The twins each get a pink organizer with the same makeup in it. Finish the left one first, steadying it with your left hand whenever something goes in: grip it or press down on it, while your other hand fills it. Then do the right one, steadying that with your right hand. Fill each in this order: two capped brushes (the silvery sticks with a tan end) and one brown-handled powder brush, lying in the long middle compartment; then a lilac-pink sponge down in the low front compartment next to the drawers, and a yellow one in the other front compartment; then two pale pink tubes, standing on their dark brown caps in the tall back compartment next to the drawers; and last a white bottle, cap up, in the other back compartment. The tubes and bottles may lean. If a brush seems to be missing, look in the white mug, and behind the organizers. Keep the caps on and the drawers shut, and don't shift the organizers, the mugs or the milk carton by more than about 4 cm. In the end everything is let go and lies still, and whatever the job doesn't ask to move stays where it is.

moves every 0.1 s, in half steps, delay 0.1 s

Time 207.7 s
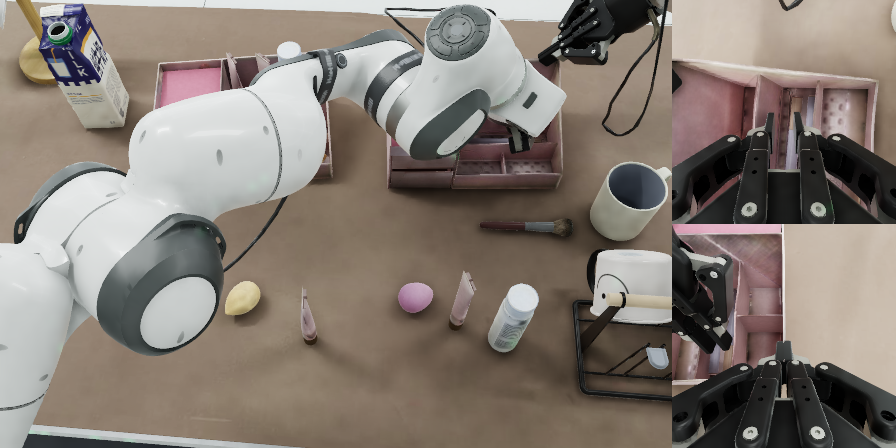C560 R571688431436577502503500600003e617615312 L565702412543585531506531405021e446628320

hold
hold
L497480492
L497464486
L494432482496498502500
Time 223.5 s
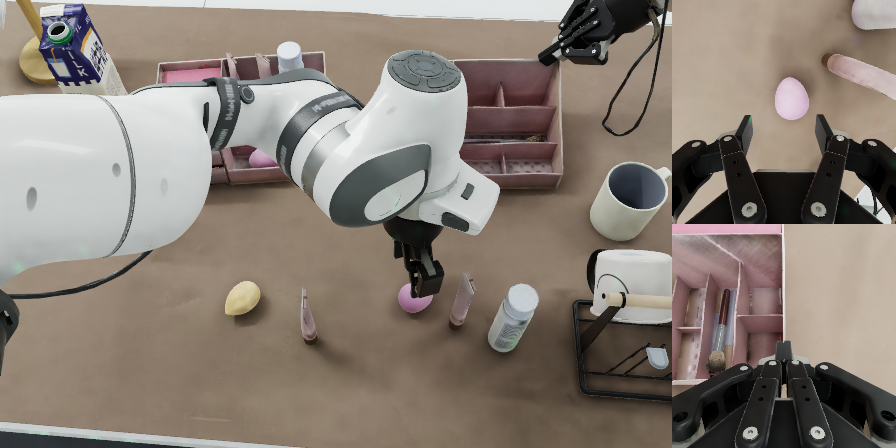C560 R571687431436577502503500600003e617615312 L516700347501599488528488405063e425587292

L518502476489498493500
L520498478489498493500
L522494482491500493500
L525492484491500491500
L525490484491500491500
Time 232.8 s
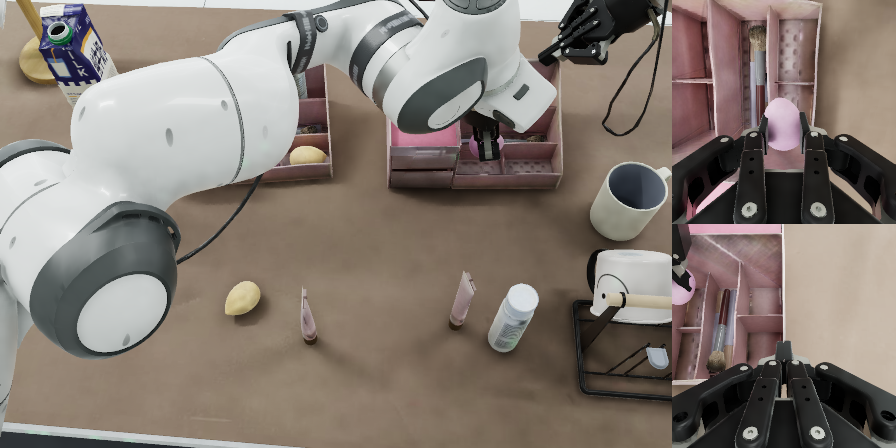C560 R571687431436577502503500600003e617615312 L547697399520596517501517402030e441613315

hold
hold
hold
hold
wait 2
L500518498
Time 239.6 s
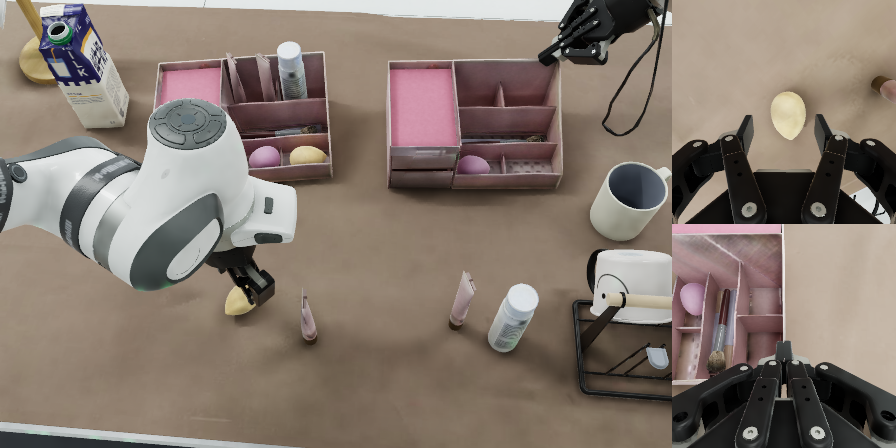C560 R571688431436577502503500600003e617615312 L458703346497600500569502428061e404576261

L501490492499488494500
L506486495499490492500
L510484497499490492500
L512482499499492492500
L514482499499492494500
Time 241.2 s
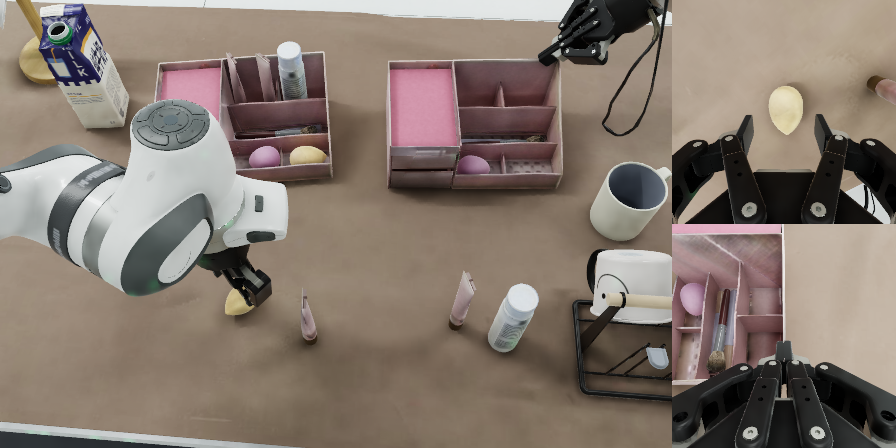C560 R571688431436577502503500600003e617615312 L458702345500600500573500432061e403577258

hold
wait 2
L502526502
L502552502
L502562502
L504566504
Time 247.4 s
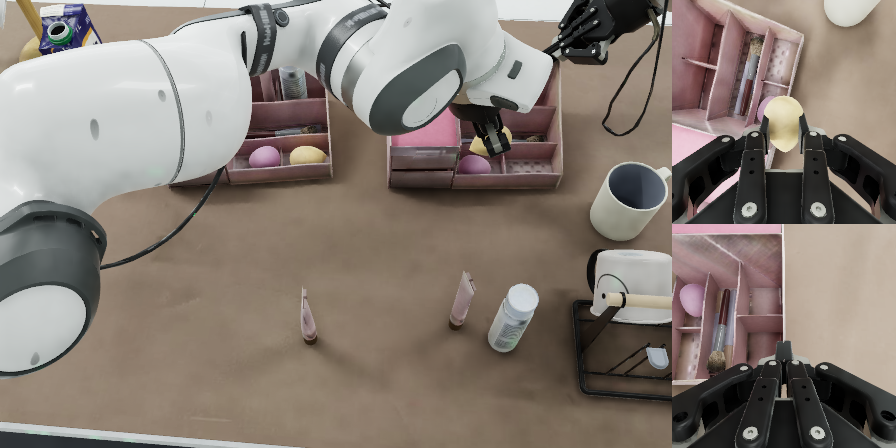C560 R571688431436577502503500600003e617615312 L547682391532593516523509403028e433601308

L580516523504518498490
L578524523504520498490
L579528525506520497490
L572526520504518500490
L557528513504518500490
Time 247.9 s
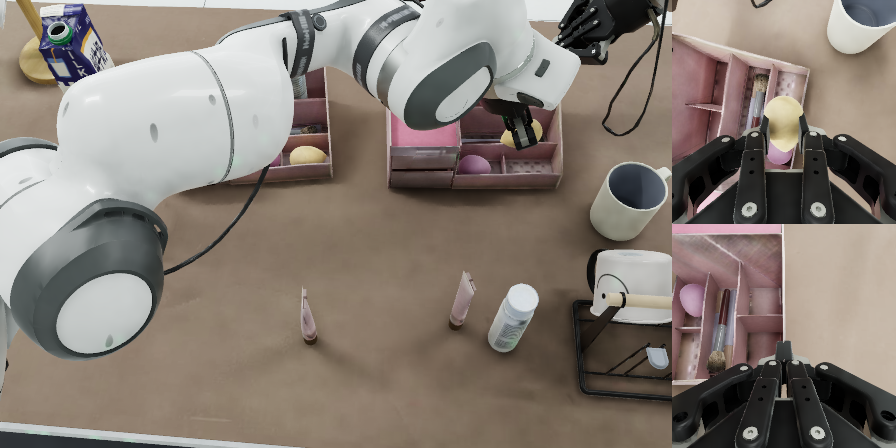C560 R571688431436577502503500600003e617615312 L560688397537592516515511402028e440613315

L545528504504516500490
L534524499504514500490
L530518495504514500490
L530510493506512497490
L530506493506512497490
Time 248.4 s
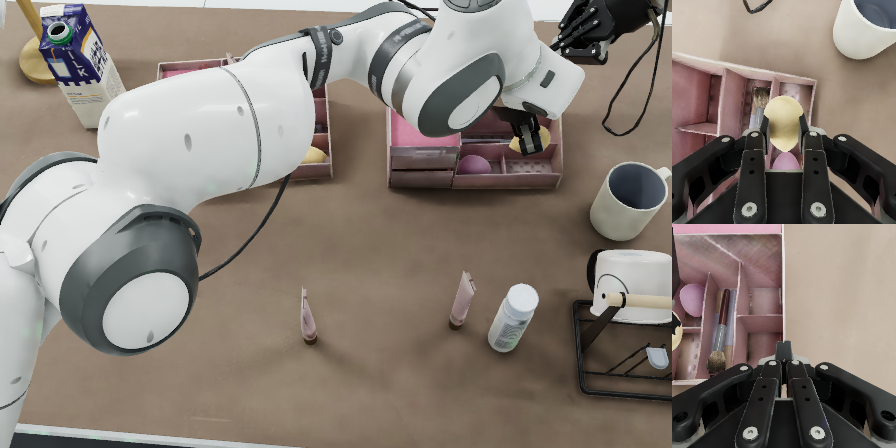C560 R571688431436577502503500600003e617615312 L563694399538591515511511401028e444620317

L529506491506512497490
L527506492506512499490
L527508492504512500490
L527504492504510500490
L527498492504510498490
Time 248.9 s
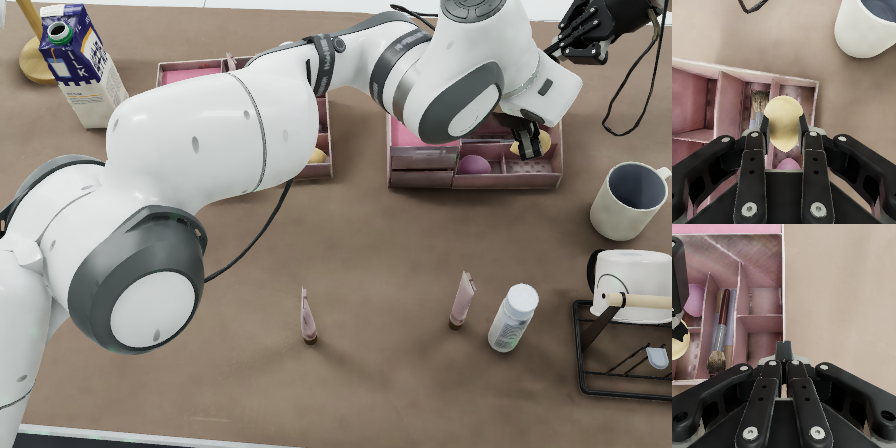C560 R571688431436577502503500600003e617615312 L564697400539591515508513401028e445622318

L525494490504508498490
L525490488504508500490
L523490488504508500490
L523490488504508500490
L519492488502506500490
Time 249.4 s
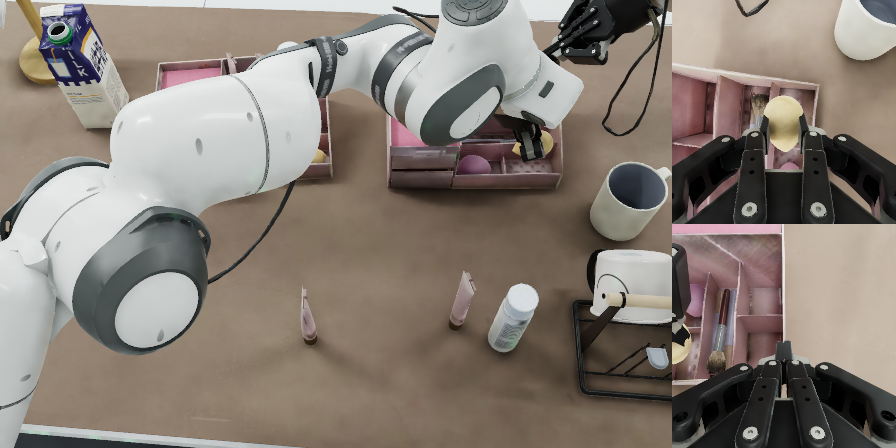C560 R571688431436577502503500600003e617615312 L566697399540590515506514401028e445623318

L511496493
hold
L498502502
L494502503
L494502501
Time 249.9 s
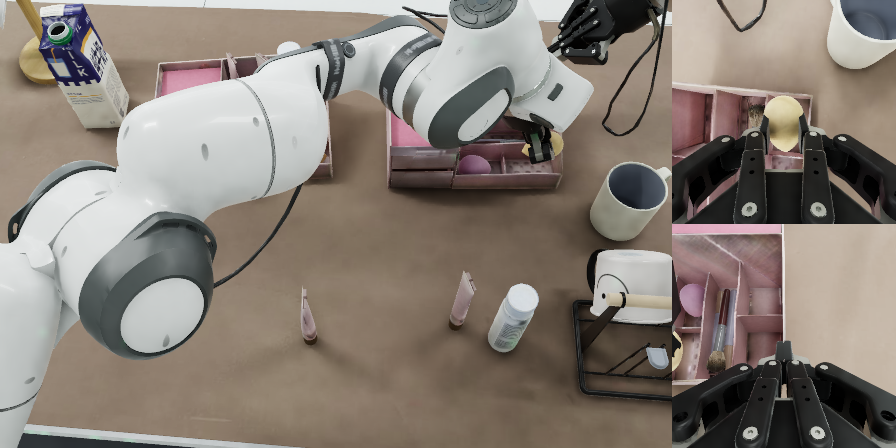C560 R571688431436577502503500600003e617615312 L568697398541590515505514401028e446624318

L494500501
L496500498
L496500500
hold
hold
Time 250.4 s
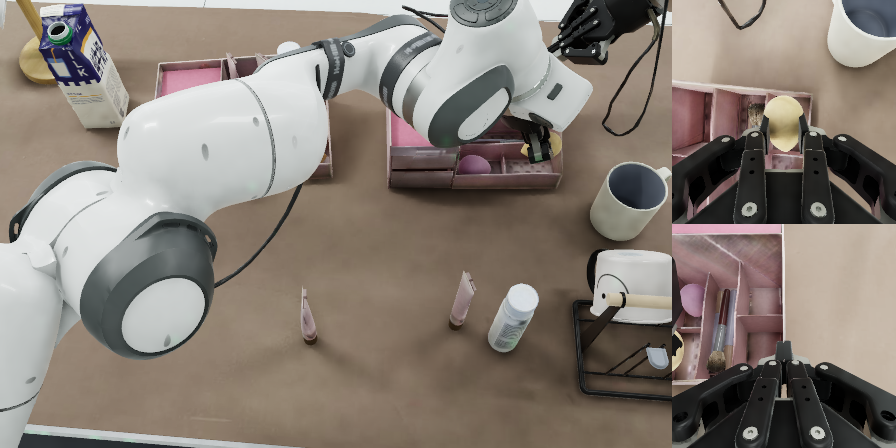C560 R571688431436577502503500600003e617615312 L567697399540590515505514401028e446624318

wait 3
L500516498
L498532498
L500540498
L502540498
L504528498502502498519
L506516499504502498519
L506506499504500498519
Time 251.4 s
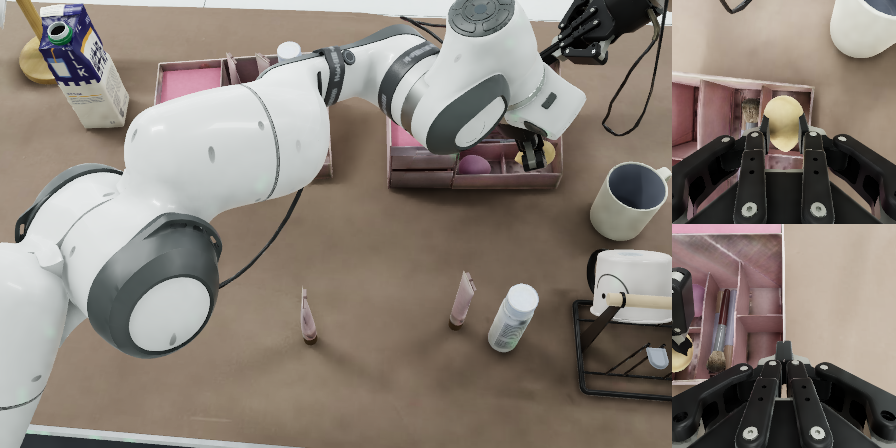C560 R571688431436577502503500600003e617615312 L566702399539591513504513401032e447626319

L506502499504500498512
L506502499
L504502500
L504504500
L500504498
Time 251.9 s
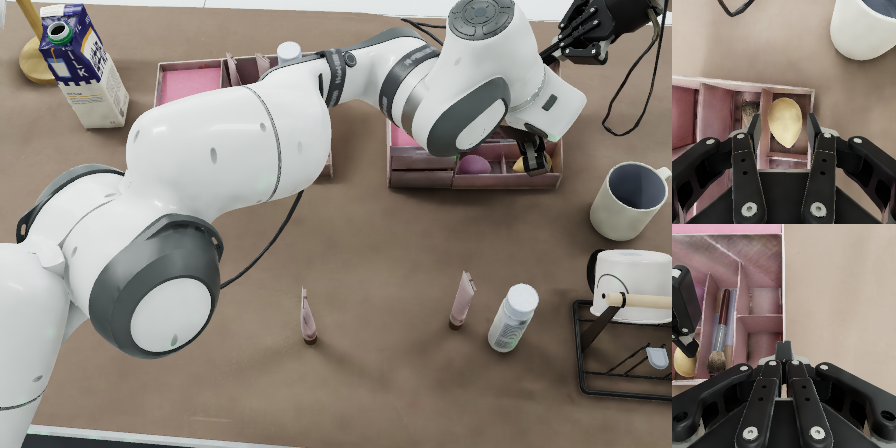C560 R571688431436577502503500600003e617615312 L567703399540591514504514401047e447626319

hold
hold
L496498500
L496480500
L496462500
L488436481498510500495
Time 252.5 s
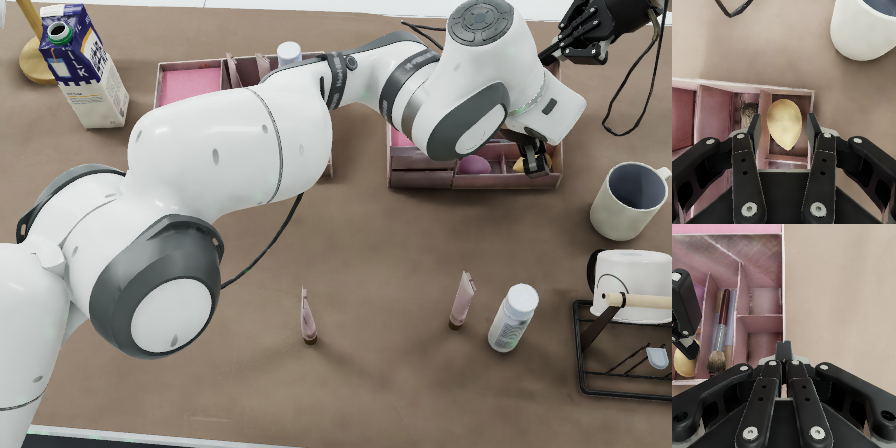C560 R571688431436577502503500600003e617615312 L568703399540590515504515401047e447626318

L477418462494522501495
L462420435490532501493
L450430418486538501500
L448446412484536499500
L445456405484536499500
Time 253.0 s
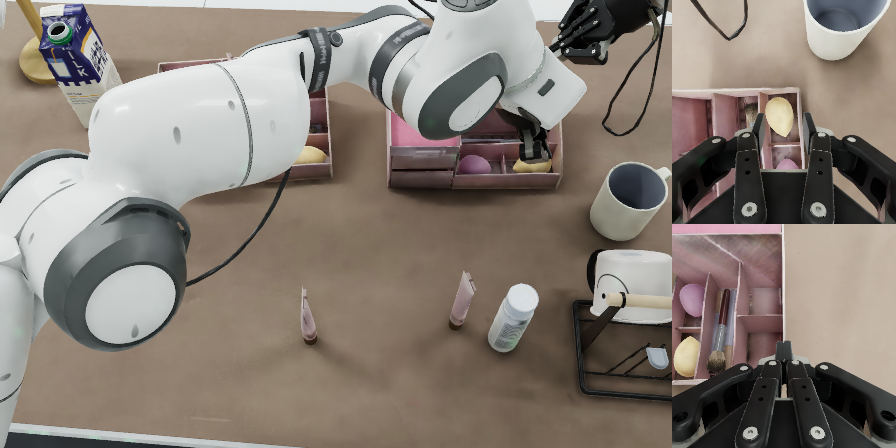C560 R571688431436577502503500600003e617615312 L565690394542590510490516402040e441617317

L447462398484538499500
L449464400484536499500
L449464398486536499500
L447462398486536499500
L449462402486534497500
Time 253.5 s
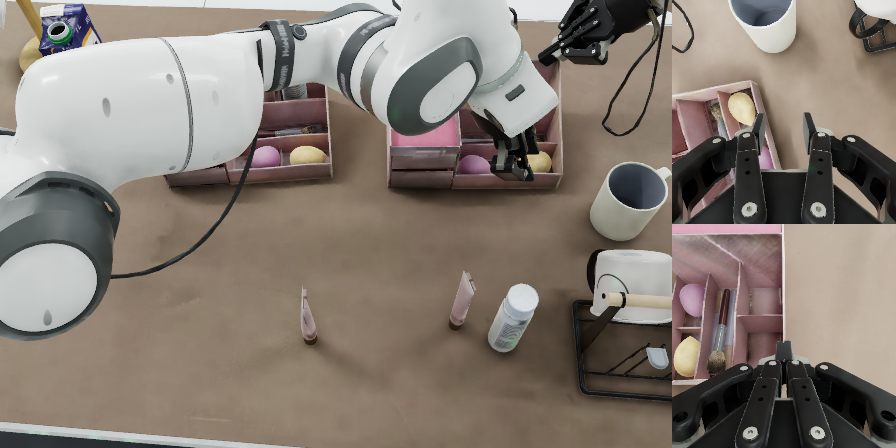C560 R571688431436577502503500600003e617615312 L557684380542591496469511406040e431606315

L447460400486536497500
L447458400486536497500
L449460404486534497500
L449460404488536497500
L449460400488536497500
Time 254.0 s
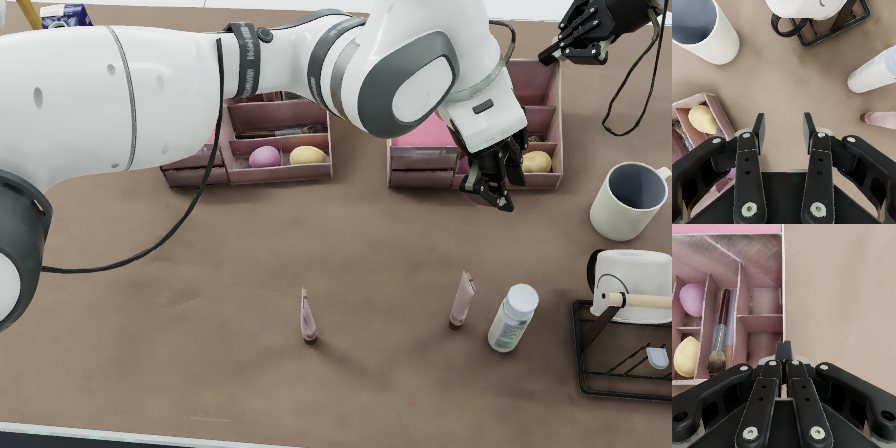C560 R571688431436577502503500600003e617615312 L548679365539590483449506414040e423598311

L453460406488534497500
L451460404488534497500
L454462408488534495500
L458466415488532495500
L466468429490526495500
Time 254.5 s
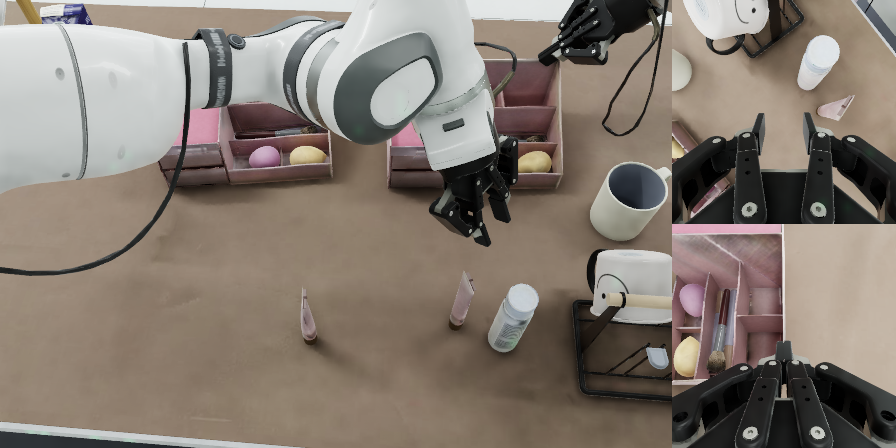C560 R571688431436577502503500600003e617615312 L540676350534590471432502426040e418592306

L475476440490522495500
L481482447491518495500
L486484453491516495500
L488484457491516493500
L488482461491514493500
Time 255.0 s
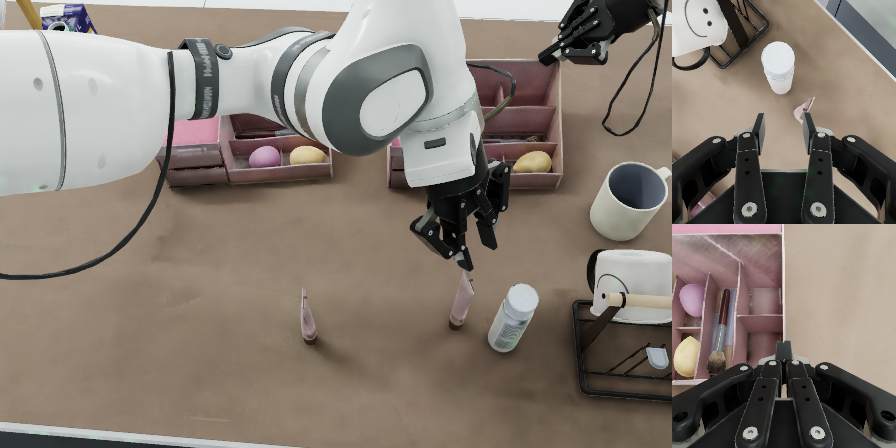C560 R571688431436577502503500600003e617615312 L535677341529589466424500435040e416590303

L491478465491512493500
L491478465491512495500
L491476465491512495500
L495474468491510495500
L498472474491508493500
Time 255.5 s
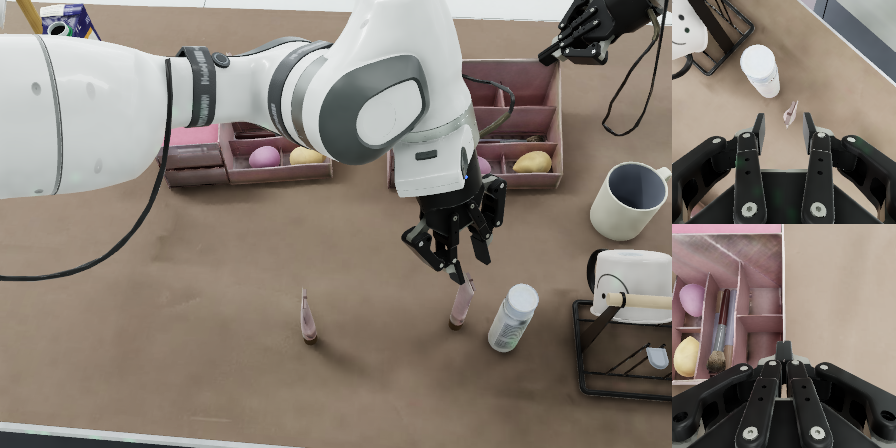C560 R571688431436577502503500600003e617615312 L533679339527589463420499440040e415589302

L500470478491506493500
L500470480491504493500
L502470480493504493500
L502470482493504495500
L501474486496502496500
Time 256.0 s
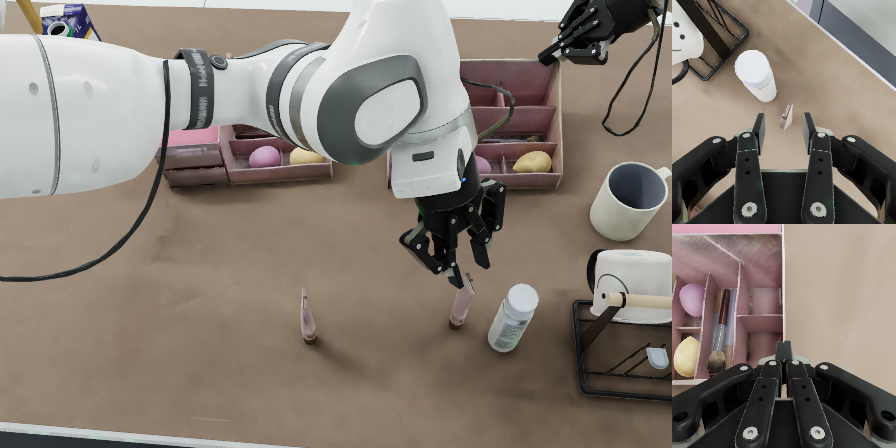C560 R571688431436577502503500600003e617615312 L532678337528588461419499441040e415589302

L501482492
L502490496
hold
hold
hold
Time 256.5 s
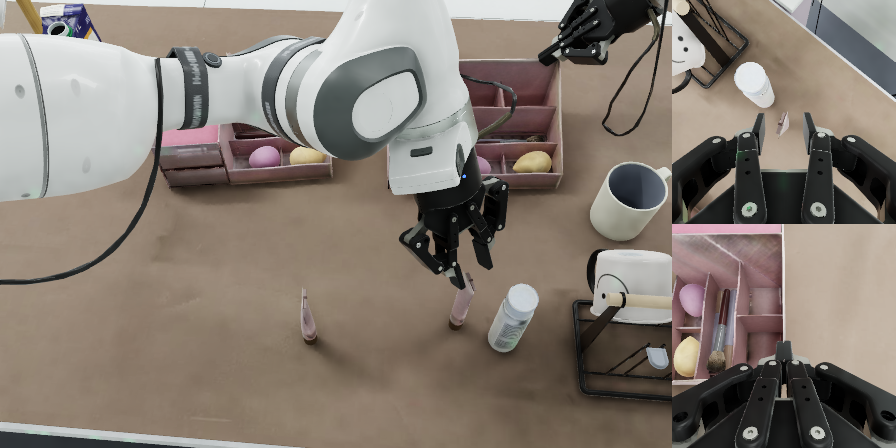C560 R571688431436577502503500600003e617615312 L532675335529587460419500442040e414588300

hold
L502524500
L502546502
L504562502
L509572507
L511564509
L515554511
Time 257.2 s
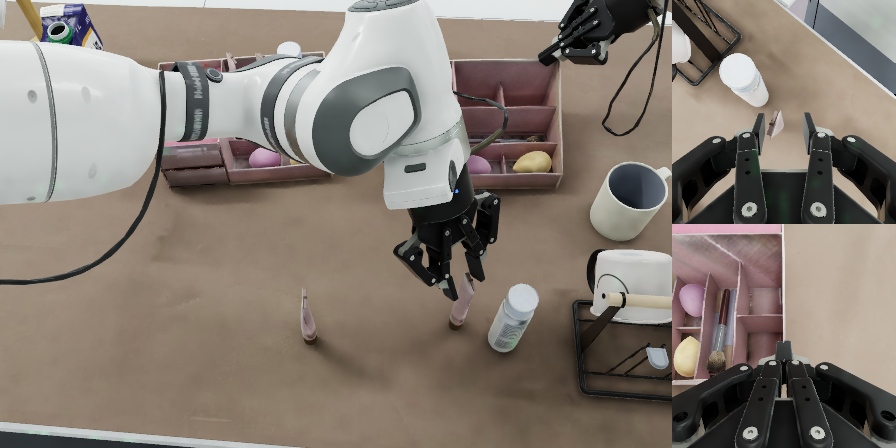C560 R571688431436577502503500600003e617615312 L531681334528587459419498442040e414588301

L517536511
L517524511
L517518511
L515516513
L515514513506502499461
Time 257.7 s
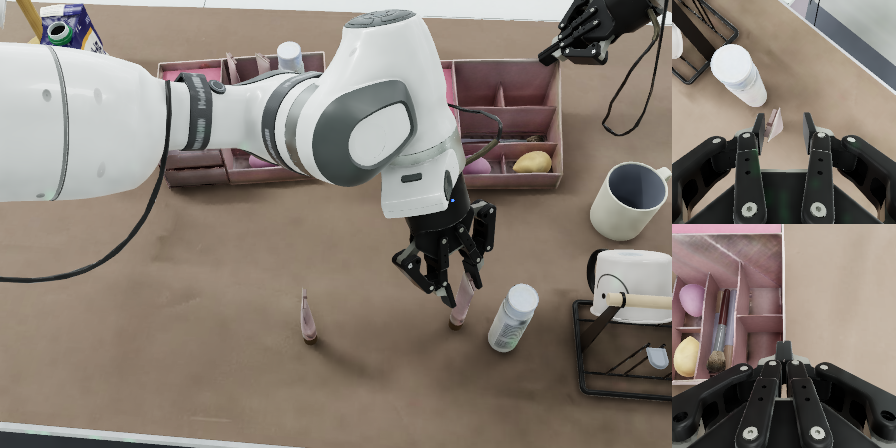C560 R571688431436577502503500600003e617615312 L531685334529586457419498441040e414590304

L513516513506500499461
L513514511504502500461
L509510507502500500478
L507504505500500500493
L505504506
